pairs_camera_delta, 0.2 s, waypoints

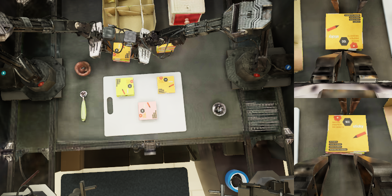R -67 -208 1032, -61 13 78, 4 -98 19, 40. L -170 -225 1032, 51 21 83, -5 97 -22, 4. Camera 1002, 0 -20 -98

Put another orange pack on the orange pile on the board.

R: position x=-1 y=+0 z=-2 rotation rx=+0.0 ry=-0.1 rz=-0.1 grip=-1 | L: position x=+14 y=+1 z=-1 rotation rx=+0.1 ry=+0.1 rz=+0.1 grip=-1
